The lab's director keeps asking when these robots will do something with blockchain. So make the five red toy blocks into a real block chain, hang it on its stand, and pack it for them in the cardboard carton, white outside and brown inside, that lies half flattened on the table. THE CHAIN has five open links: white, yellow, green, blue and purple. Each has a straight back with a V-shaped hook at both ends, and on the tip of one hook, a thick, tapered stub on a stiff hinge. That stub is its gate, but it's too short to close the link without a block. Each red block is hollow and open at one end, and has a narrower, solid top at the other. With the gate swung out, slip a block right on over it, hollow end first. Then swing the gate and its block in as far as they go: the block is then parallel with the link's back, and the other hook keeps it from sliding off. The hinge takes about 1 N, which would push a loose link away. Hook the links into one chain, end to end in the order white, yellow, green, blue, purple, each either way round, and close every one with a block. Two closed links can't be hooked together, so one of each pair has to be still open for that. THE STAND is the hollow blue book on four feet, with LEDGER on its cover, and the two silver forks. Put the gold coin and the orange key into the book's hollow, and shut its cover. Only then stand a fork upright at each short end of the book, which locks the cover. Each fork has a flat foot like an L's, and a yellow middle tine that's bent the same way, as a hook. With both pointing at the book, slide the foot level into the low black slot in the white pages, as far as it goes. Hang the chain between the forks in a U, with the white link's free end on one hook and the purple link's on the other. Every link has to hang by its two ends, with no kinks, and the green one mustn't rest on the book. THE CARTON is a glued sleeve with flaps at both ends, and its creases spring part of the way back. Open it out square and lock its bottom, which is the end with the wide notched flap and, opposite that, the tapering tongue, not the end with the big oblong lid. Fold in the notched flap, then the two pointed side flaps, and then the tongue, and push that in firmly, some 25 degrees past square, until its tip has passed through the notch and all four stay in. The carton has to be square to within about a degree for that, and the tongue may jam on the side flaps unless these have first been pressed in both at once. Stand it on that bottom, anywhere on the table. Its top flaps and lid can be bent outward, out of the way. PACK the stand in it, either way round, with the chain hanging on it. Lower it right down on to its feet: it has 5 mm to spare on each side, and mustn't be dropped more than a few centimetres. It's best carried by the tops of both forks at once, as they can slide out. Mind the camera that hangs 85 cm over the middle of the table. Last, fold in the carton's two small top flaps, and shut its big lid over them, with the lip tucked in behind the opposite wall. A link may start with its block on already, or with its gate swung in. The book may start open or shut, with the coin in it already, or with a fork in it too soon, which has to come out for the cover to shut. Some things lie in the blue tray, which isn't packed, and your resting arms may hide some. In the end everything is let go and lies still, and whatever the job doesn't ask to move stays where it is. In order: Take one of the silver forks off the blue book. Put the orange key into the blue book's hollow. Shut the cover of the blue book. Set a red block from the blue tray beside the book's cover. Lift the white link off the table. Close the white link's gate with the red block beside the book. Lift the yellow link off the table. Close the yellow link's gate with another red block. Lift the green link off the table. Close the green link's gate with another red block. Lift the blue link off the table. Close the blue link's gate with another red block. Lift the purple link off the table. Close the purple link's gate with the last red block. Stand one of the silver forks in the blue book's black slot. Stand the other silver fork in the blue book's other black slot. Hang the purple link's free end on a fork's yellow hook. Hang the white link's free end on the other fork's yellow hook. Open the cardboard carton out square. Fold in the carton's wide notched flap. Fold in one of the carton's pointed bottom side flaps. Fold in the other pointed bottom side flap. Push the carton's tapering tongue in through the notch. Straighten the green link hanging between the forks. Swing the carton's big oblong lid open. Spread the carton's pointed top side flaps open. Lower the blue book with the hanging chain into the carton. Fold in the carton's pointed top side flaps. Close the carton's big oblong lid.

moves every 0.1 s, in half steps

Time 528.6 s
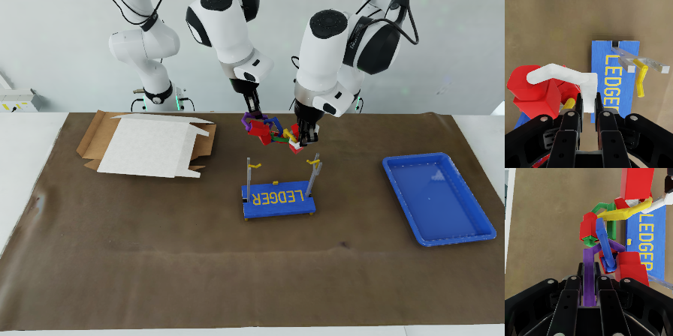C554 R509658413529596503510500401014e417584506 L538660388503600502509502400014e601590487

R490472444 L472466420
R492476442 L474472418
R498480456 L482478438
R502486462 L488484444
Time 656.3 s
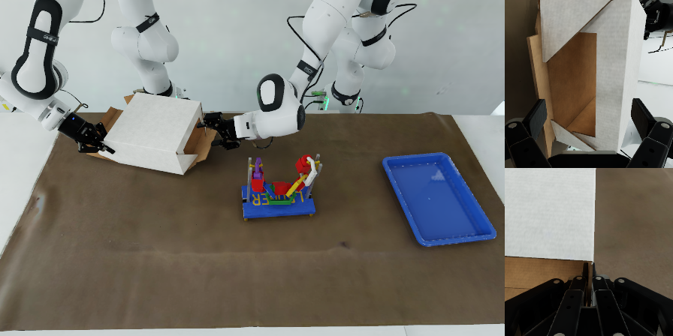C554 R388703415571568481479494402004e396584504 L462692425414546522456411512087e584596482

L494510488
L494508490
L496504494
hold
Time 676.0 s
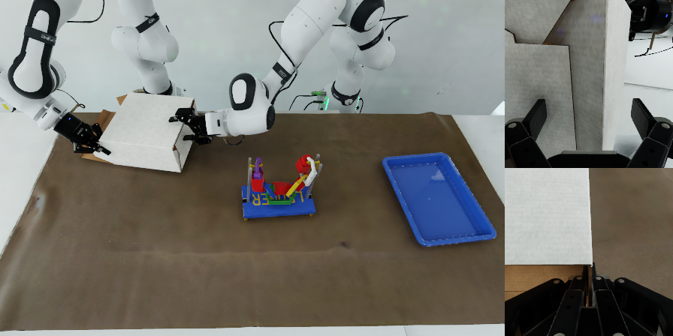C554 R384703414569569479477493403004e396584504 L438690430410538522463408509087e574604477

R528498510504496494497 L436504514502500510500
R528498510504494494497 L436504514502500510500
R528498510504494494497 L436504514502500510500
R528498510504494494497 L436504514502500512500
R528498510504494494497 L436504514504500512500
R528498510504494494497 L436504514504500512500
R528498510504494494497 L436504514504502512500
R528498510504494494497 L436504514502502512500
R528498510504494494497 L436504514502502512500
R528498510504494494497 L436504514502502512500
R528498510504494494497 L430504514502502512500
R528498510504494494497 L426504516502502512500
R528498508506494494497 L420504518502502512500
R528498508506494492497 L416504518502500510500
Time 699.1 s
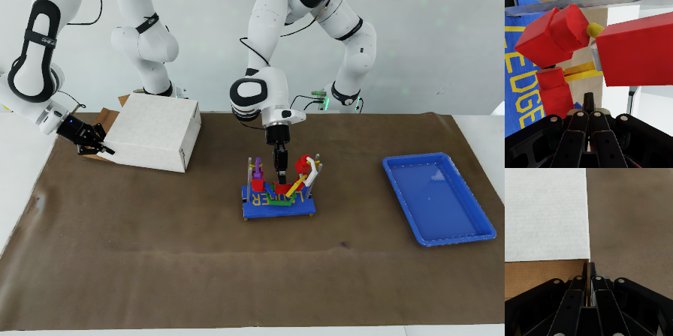C554 R388703414572568485479500402004e396584501 L526687371507546412501411454000e543623514

L494488480508500504500
L492494492508500506500
L490498500506498508500
L490500502506498508500
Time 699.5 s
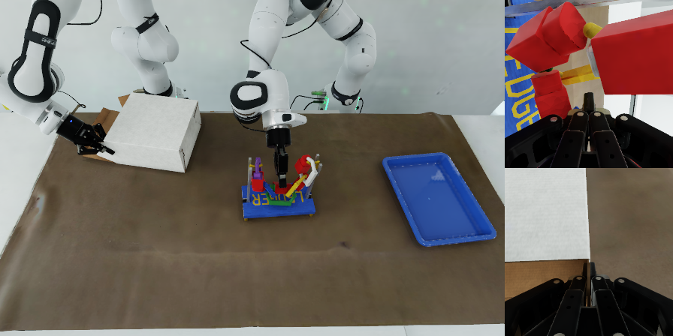C554 R388703414572568485479500402004e396584501 L526688369507547412500412453000e543622511

L492504502506498506500
L494506500504498506500
L496510500504498506500
L498512500504498506500
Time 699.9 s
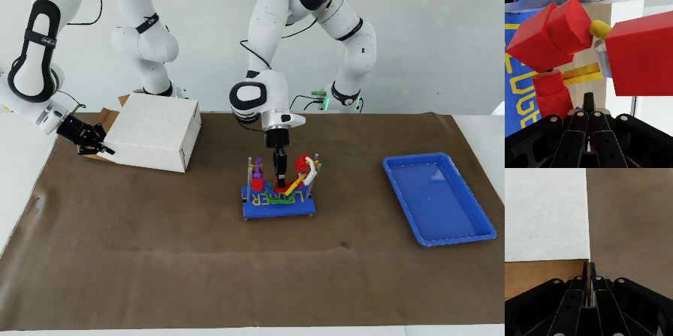C554 R388703414572568485479500402004e396584501 L525689370506548412501412452000e543622511

L498516500504498506500
L498518502504498506500
L498518504504498504500
L498516504
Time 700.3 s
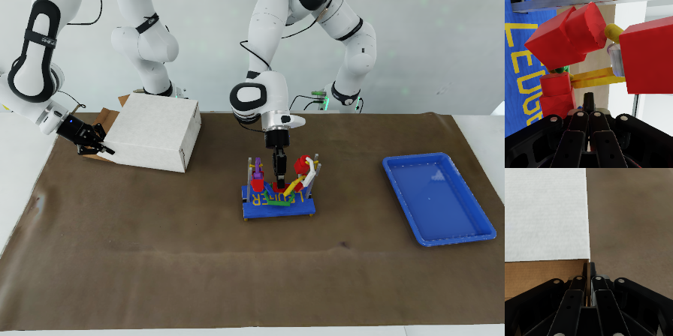C554 R388703414572568485479500402004e396584501 L525691371506549413501413451000e543622511

L498514506
L498510504
L496506502
L496504502
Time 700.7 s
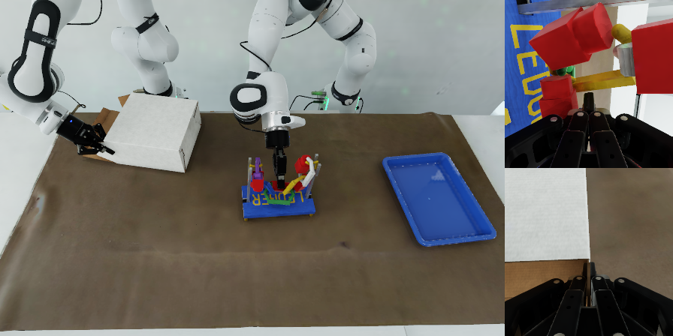C554 R388703414572568485479500402004e396584501 L526692371506549413501413451000e543623512

L494504502
L494504502
L494504502
L496504502
L496504500
L496502500
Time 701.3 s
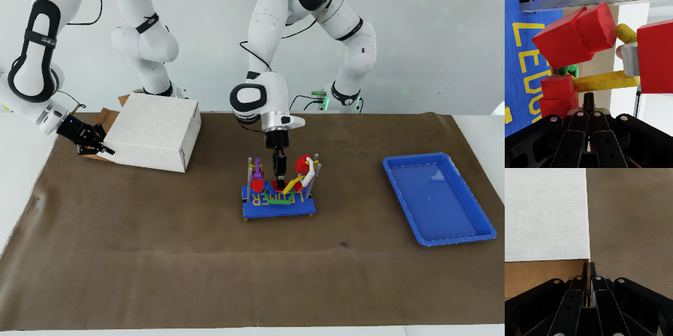C554 R388703414572568485479500402004e396584501 L525693372506550413502413450000e543623512

hold
hold
hold
L496502504
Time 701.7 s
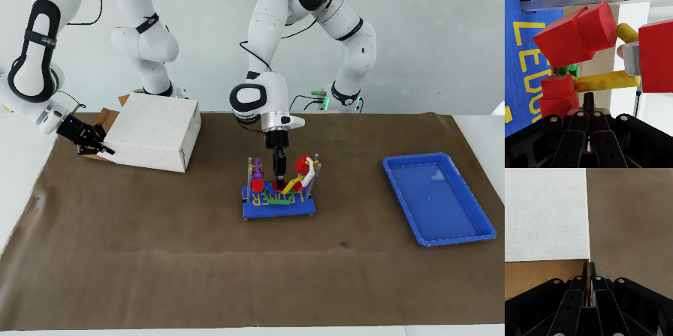C554 R388703414572568485479500402004e396584501 L525693372506550413502413451000e543623512

L494504508
L496506512
L496506514
L498504516
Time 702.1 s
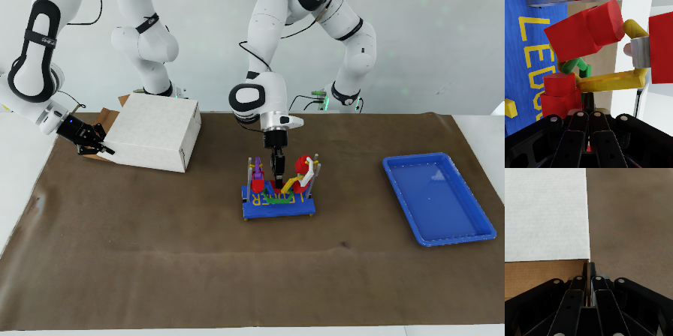C554 R388703414572568485479500402004e396584501 L524694373505550414503413450000e543623512

L498504518
L500506518
L500504518
L504502514
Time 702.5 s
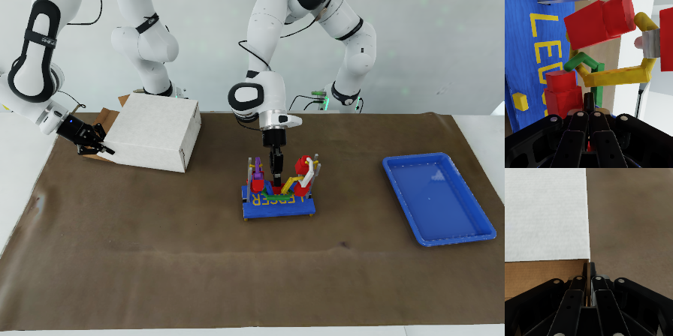C554 R388703414572568485479500402004e396584501 L523695375505550414503414450000e543623514

L504500508
L506496504
L506494502
L506494502
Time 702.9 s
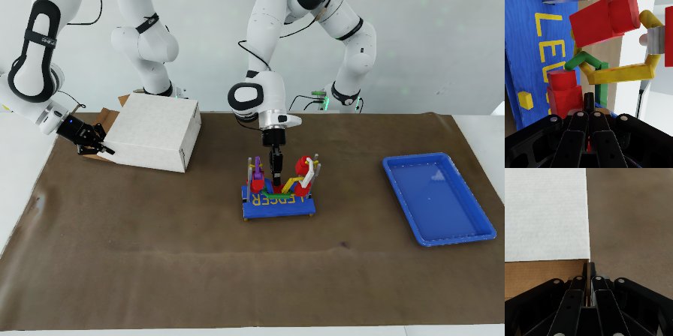C554 R388703414572568485480500402004e396584501 L523695376505551414503414450000e543623514

L506494502
L506494502
L506494500
L504494500
L504494500
L502494500
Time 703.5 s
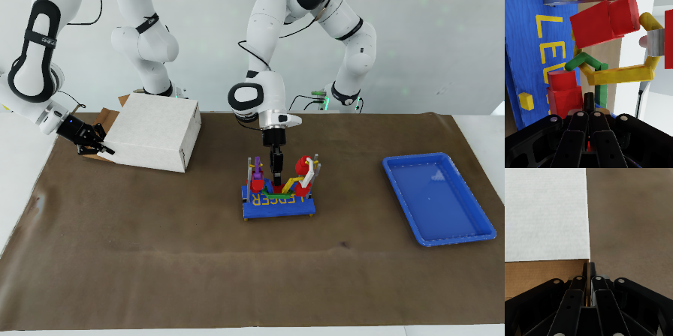C554 R388703414572568485480500402004e396584501 L523695376505550414503414450000e543623515

L502494500
L502494500
L502490498
L502488498
L502484498
L500480498
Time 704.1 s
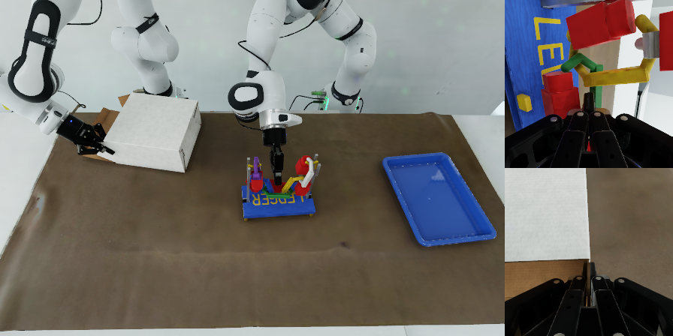C554 R388703414572568485480500402004e396584501 L524694376506550413503413450000e543623515

L500476498
L498472500
L498466504
L496460508
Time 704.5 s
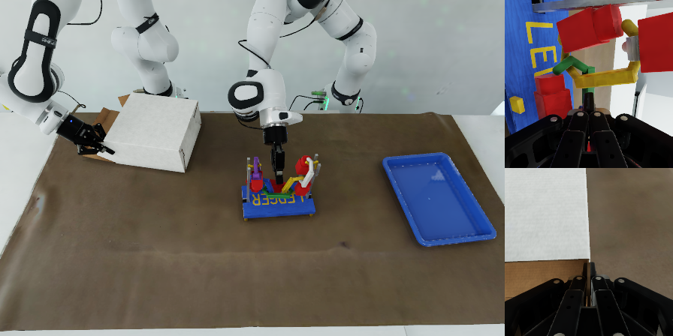C554 R388703414572568485480500402004e396584501 L525692376507548413502412452000e543623516

L494448524
L494438538504502504500
L496430556506502506500
L504428568508504506500
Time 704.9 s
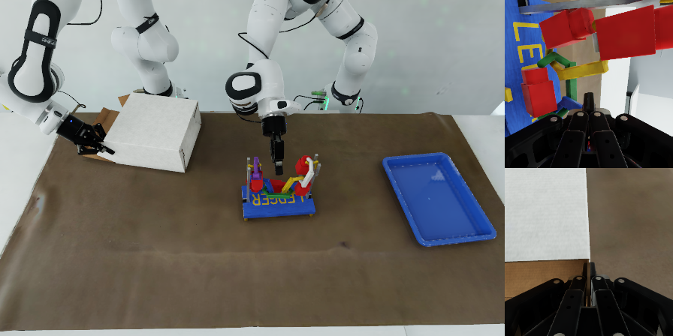C554 R388703414572568485480500402004e396584501 L524682379508544411502410456000e545620520

L528432574512504506500
L548438576514504504500
L568452570516504504500
L578468564518506504500
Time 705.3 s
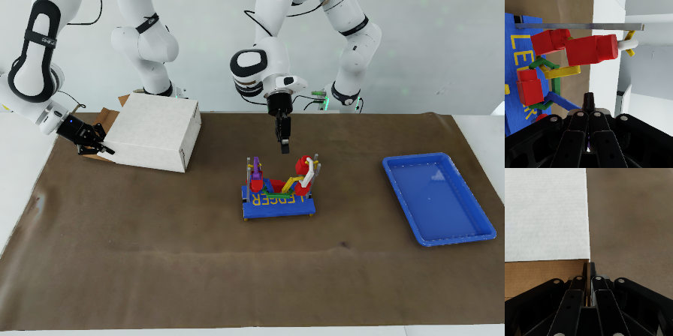C554 R388703414572568485480500402004e396584501 L529669389508542410504409458000e553612529

L578484554518506502500
L576496550518506500500
L568506542518508498500
L558512536518508498500
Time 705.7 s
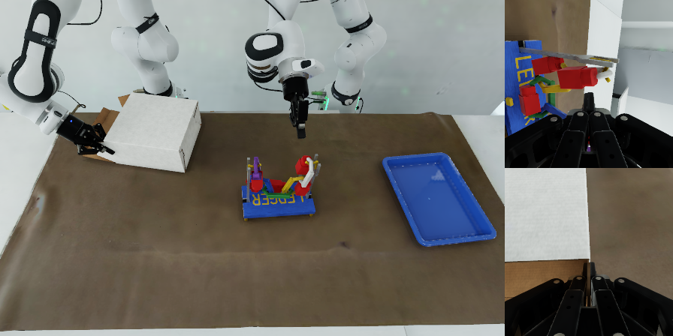C554 R388703414572568485480500402004e396584501 L540661395509543410506410458000e563605536

L548518530518510496500
L530530518518510496500
L524534514518510496500e540470488
L520538510518510494500e532474484
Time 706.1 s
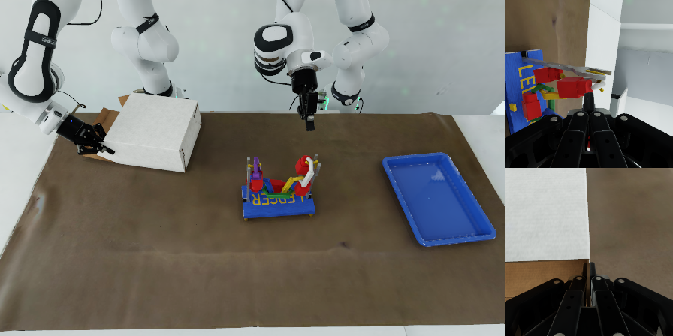C554 R388703414572568485480500402004e396584501 L546658399508543410507410457000e569602540

L518536508516510496500
L516534508516508496500
L514536510516508496500
L512538510516508496500
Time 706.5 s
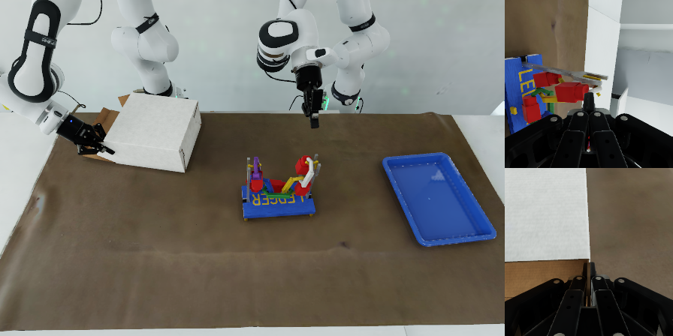C554 R388703414572568485480500402004e396584501 L549656400508543410506410457000e571601542

L514540510516508496500
L512542510516508496500
L508544506516508496500
L502548504516508496500
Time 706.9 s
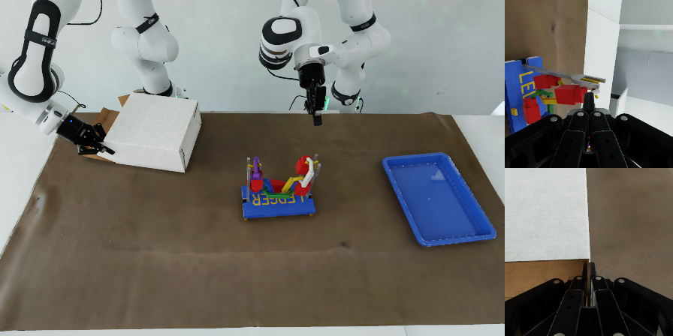C554 R388703414572568485480500402004e396584501 L550655401508543410507410457000e573600543

L500548502516508494500
L498548500516508494500
L498548500516508494500
L498548500516508496500
L498548500516508496500
L498548500516508496500
L498548500516508496500
L498548500516508496500
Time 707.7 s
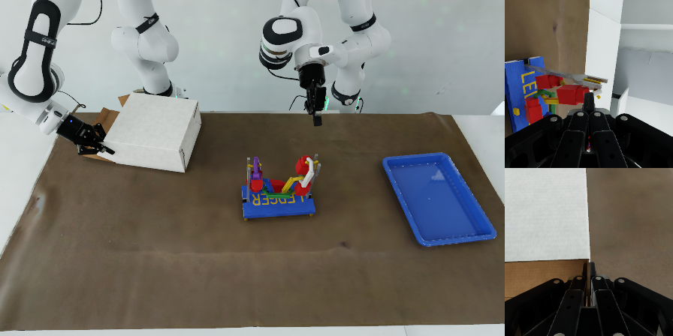C554 R388703414572568485480500402004e396584501 L551656401507544411507410456000e574600543

L498544498514508494500
L498532498512506494500
L498520498508504496500
L496512498506504496500
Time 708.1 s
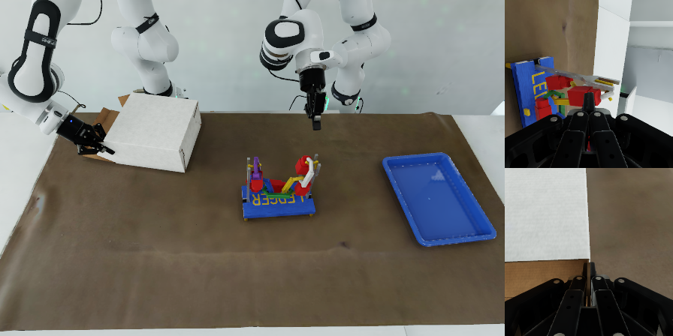C554 R388703414572568485480500402004e396584501 L551660401506548413506412452000e575599541

L496508498504502496500
L496504498502502496500
L496504498502502496500
L496502498502502494500
L494500496502504496500e502496492
L490494490500508496500e504496492
L482482478498514496500e508492492
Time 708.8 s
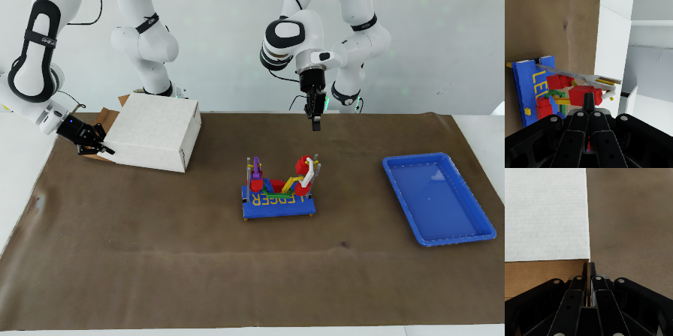C554 R388703414572568485480500402004e396584501 L550660401504548413505413452000e575598541

L472466466494520496500e512490492
L464448454490528496500e518488490
L456432446488534496500e524484490
L448422444486540498500e530482488
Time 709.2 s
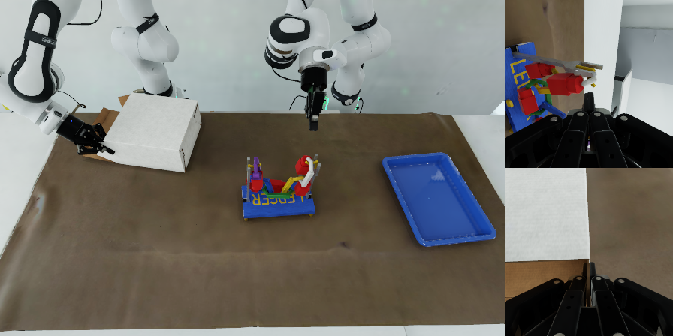C554 R388703414572568485480500402004e396584501 L545653394493543410500410456000e577597541

L442412442484546496500e534478486
L438400440482550494500e538476484
L436392444478554492500e542474480
L434388448478556492500e546474476
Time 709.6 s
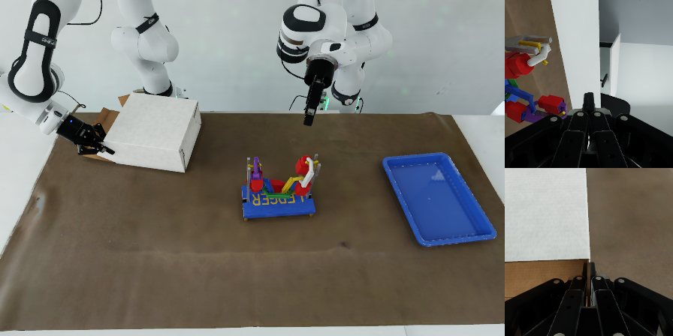C554 R388703414572568485480500402004e396584501 L537637386470534411491406467000e582595541

L434384456474560490500e548472474
L438384464474562488500e552472472
L444388476472562486500e554472472
L450394488470564484500e556474470
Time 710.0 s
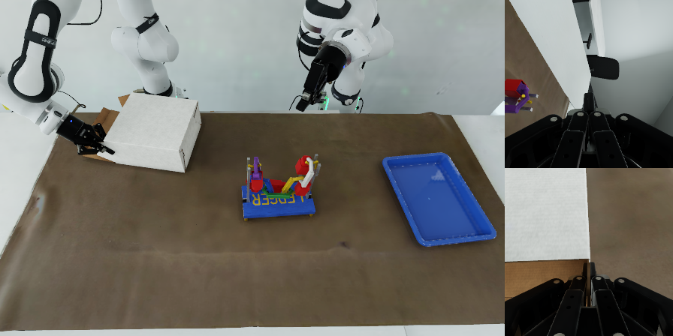C554 R388703414572568485480500402004e396584501 L529619382443524421481403485000e589592540

L458402500470564484500e556474470
L466412512468566482500e556476468
L478424524468564482500e558478466
L490438536470564480500e558480466
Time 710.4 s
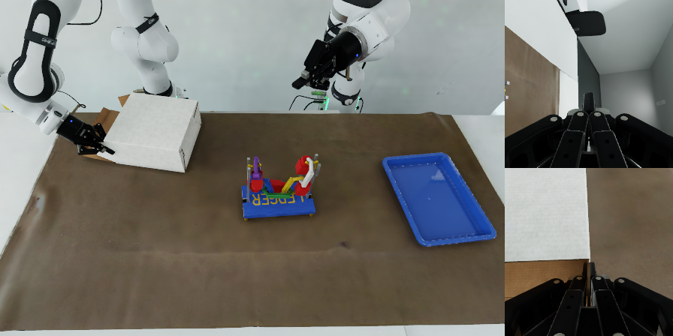C554 R388703414572568485480500402004e396584501 L525606386420518442474404507000e597589538

L500454546470564480500e556482466
L512468554472564480500e554484464
L524484560474562482500e552484464
L536496566476560482500e552486464
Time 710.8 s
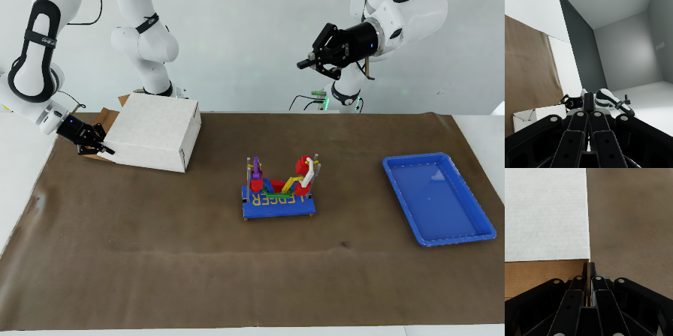C554 R388703414572568485480500402004e396584501 L528601397406519470473408527000e605587535

L546508572478560484500e550488464
L554516578482558486500e546490464
L562524580484556486500e544492464
L570530580488554488500e540494466
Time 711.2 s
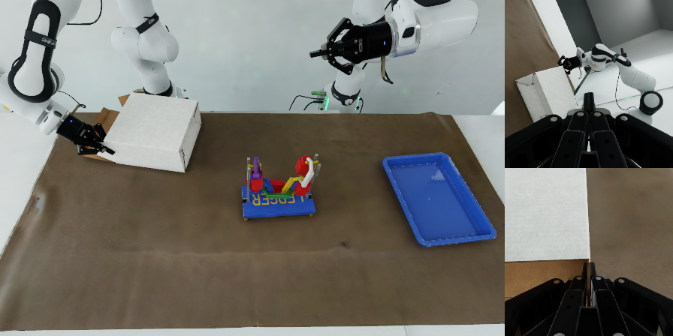C554 R388703414572568485480500402004e396584501 L538604412402522499479411540000e613586532

L574532578490550488500e536494466
L578532576492548490500e534496468
L578532572494544490500e530496470
L576530568496540492500e526496472
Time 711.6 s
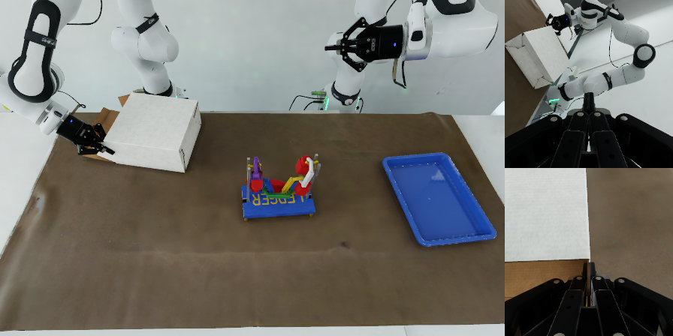C554 R388703414572568485480500402004e396584501 L550609426406524523488411544000e618586529

L572528562496536492500e522498474
L566524554498532494500e518498476
L560520544498528494500e516498478
L550516534498522494500e512498478
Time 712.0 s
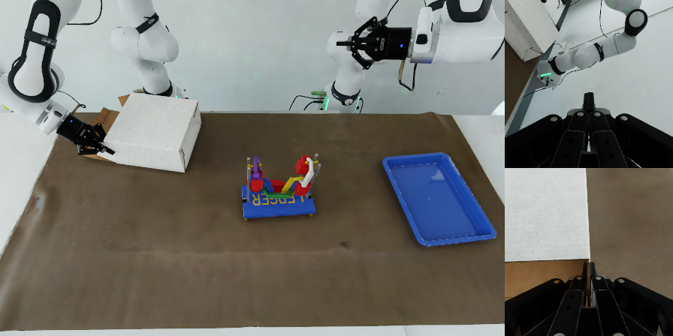C554 R388703414572568485480500402004e396584501 L561613437410523538496410543000e622586528

L540514522496518494500e508498482
L526510510494512494500e502498484
L516506498492508492500e498498486
L508506492492504492500
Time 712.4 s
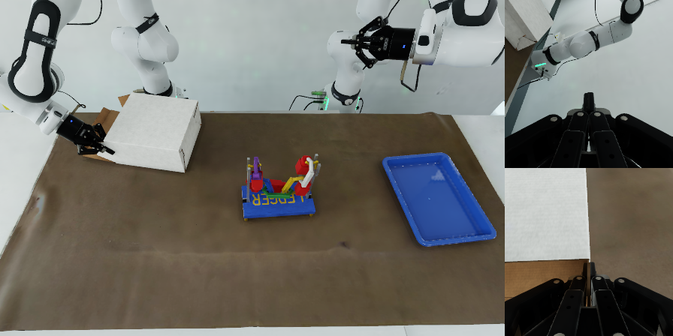C554 R388703414572568485480500402004e396584501 L564614440412522543498409542000e623586527

L506504488492504492500
L506504488492502492500
L506506488492502494500
L506506488492502494500
L506506488492502494500
L506506488492502494500
L506506488492502492500
L506504488494502494500
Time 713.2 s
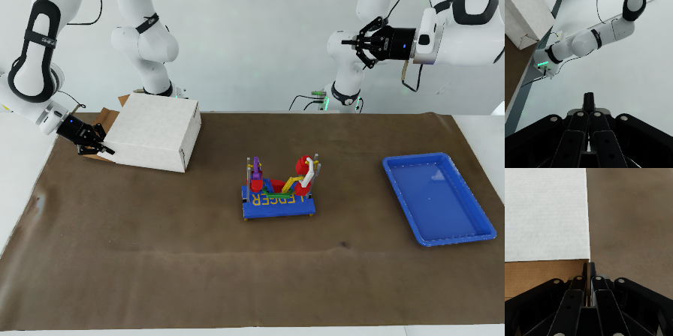C554 R388703414572568485480500402004e396584501 L565614440413524543497410544000e623586526

L504502490496502496500
L502502494
L502502496
hold
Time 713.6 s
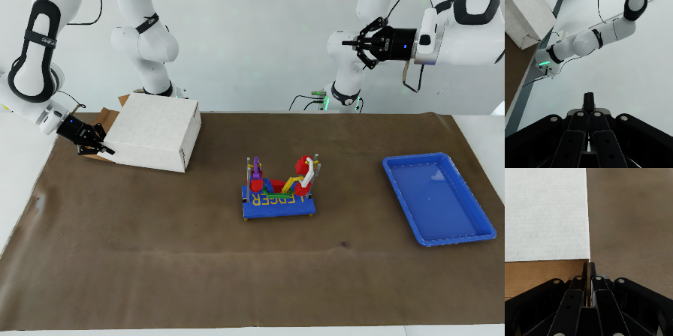C554 R388703414572568485480500402004e396584501 L565614439413524544497410544000e623586526

hold
hold
hold
hold
hold
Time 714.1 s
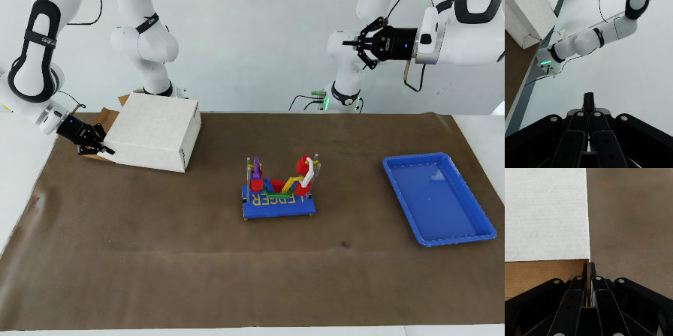C554 R388703414572568485480500402004e396584501 L565614439414526544496411545000e623586525

hold
hold
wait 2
R506480498504500510497
R514460498506500518497
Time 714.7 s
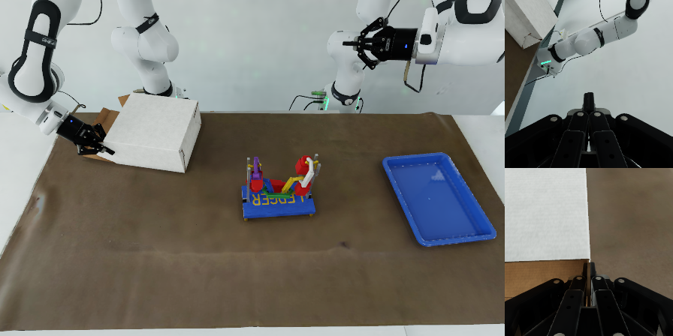C554 R388703414571569485480500402004e396584502 L565614439414526544496411545000e623586525

R528432496508500532497
R540406498508500544497
R554388502508502552497
R562382508506502556497
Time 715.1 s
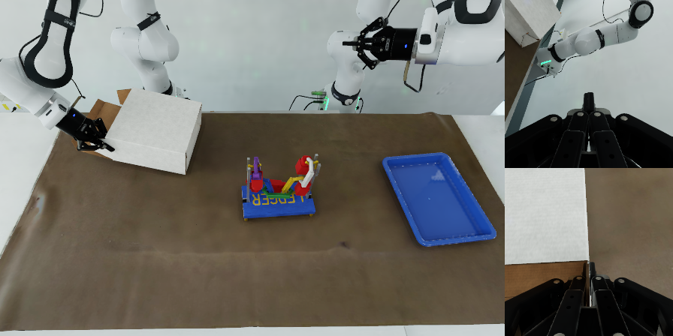C554 R393692410557582491481502402004e401583513 L565614439414526544496411545000e623586525

R570386514506502556497
R572398518506504556497
R572410516506504558497
R572418510506504558497
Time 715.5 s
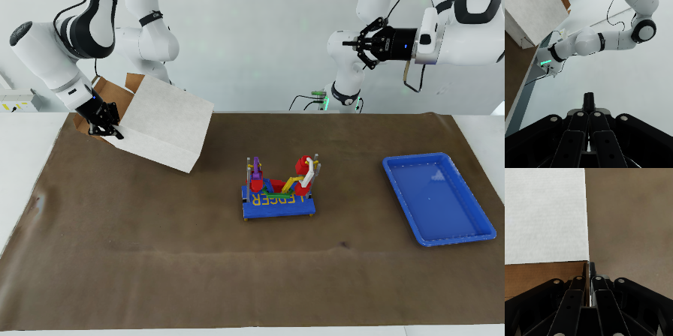C554 R405677409532595494480500402004e409584527 L565614439414526544496411545000e623586525

R574424504508502558497
R576426502508502558497
R574434500510504556497
R570442498510504552497
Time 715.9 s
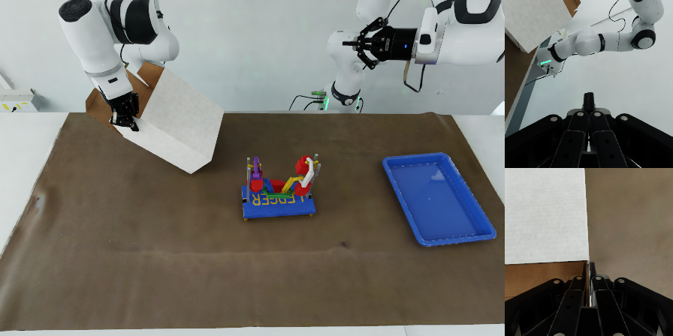C554 R419667408505600497481498402004e414585529 L565614439414526544496411545000e623586525

R552456498508504542497
R552466492508504542497
R554470486510504544497
R546476484510502540497
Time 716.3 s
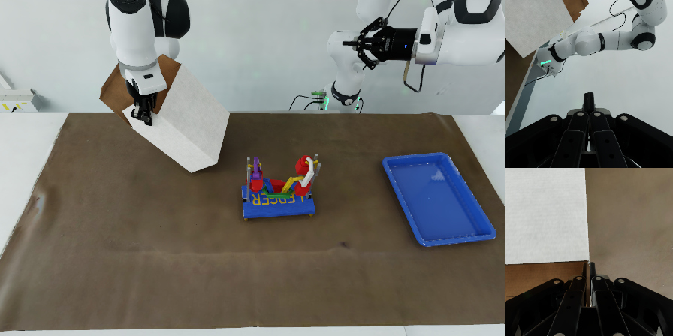C554 R430661408485599499481496402004e417584526 L565614439414526544496411545000e623586525

R556482482510502542497
R562484480510502544497
R552488482510504538497
R560492482510504540497
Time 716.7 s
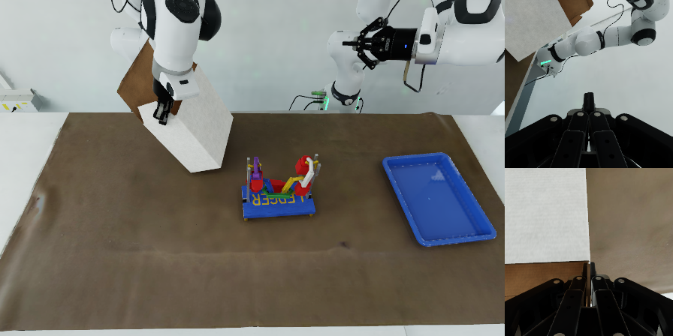C554 R441658406467594502482496402004e418584515 L565614439414526544496411545000e623586525

R562494480510504542497
R562498478508504540497
R560504478508504536497
R550510478506504532497
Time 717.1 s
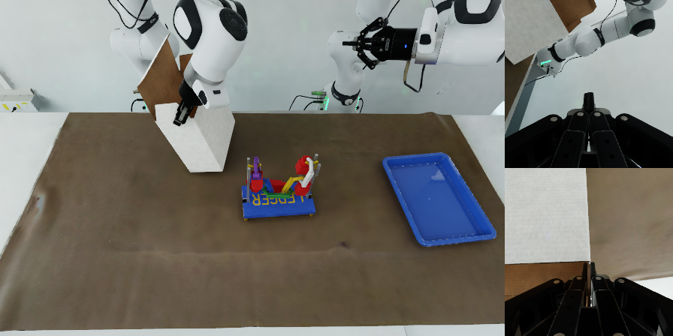C554 R451658405450586505483496402004e419585499 L565614439414526544496411545000e623586525

R544514478506504530497
R542516480506504528497
R538518480506504526497
R526518482504504520497
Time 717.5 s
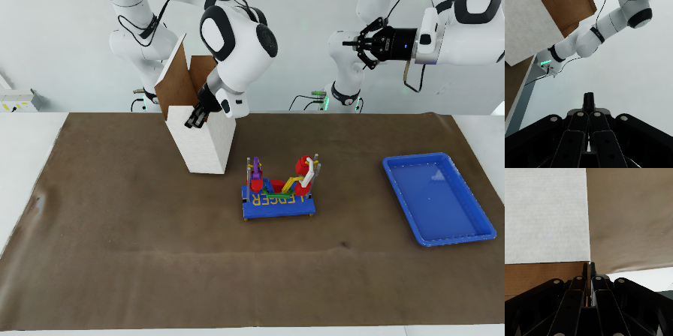C554 R458658403440579507483496401004e421590485 L565614439414526544496411545000e623586525

R520518484504504518497
R516518486502504516497
R514518486502504516497
R512518488502504514497
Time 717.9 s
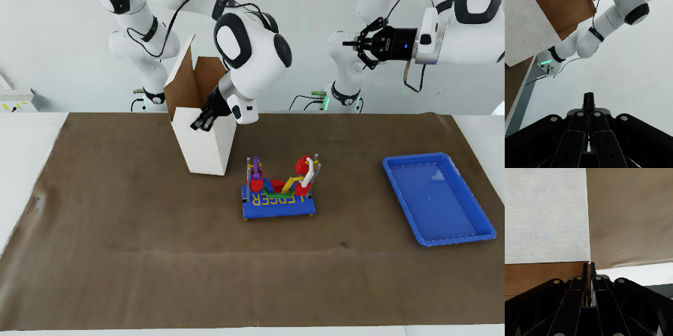C554 R462659402435575508483497401004e424594478 L565614439414526544496411545000e623586525

R512518488502504514497
R510518488502504514497
R510518488502504514497
R506518488500504512497
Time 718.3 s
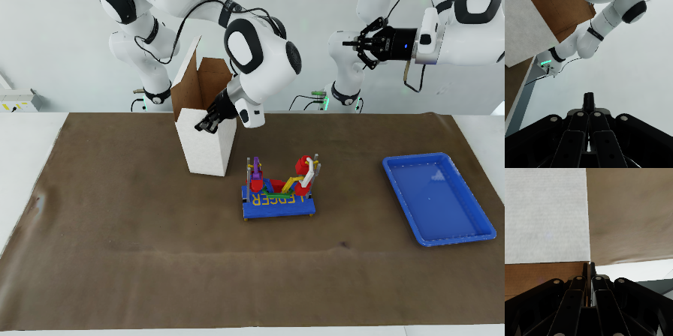C554 R465659402431572509483497401004e426597473 L565614439414526544496411545000e623586525

R500516490500504508497
R496514490500504506497
R492514490500504506497
R492514490500504506497
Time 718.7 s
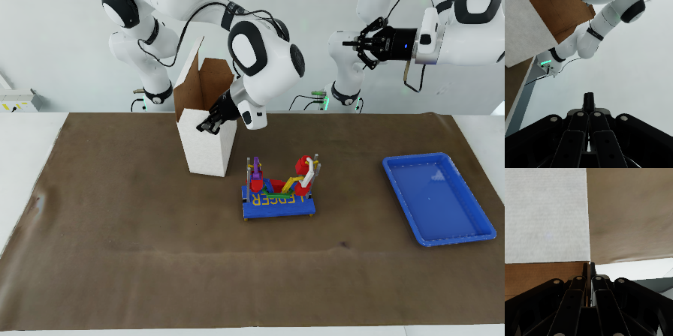C554 R466660402431571510483497401004e427598472 L565614439414526544496411545000e623586525

R492514492500504506497
R490514492498504504497
R490514492
R490514492
R490514492
R490514492
R490514492
R490514492
R490514492
R490514492
